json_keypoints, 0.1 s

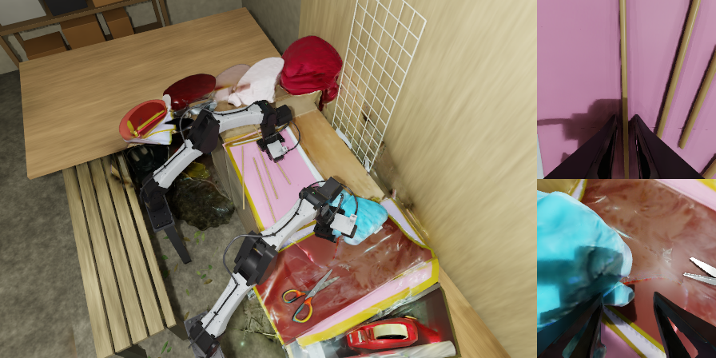R 536 -148 105, 42 -30 -86, -77 -61 -16, 65. L 508 286 34, 7 -21 -98, -100 -1 -7, 25. Camera 107 -501 1195, 24 50 -83, 90 -43 0
{"right": {"points": [486.1, -112.3, 207.9, 569.4, -121.7, 112.0, 503.4, -174.2, 98.0]}, "left": {"points": [499.5, 310.7, 151.5, 485.4, 285.6, 32.8, 530.5, 286.2, 35.9]}}

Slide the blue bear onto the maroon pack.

{"right": {"points": [483.8, -112.4, 208.4, 566.2, -122.0, 111.9, 500.8, -174.2, 98.4]}, "left": {"points": [498.4, 310.2, 149.4, 484.2, 285.3, 30.7, 529.0, 286.0, 33.7]}}
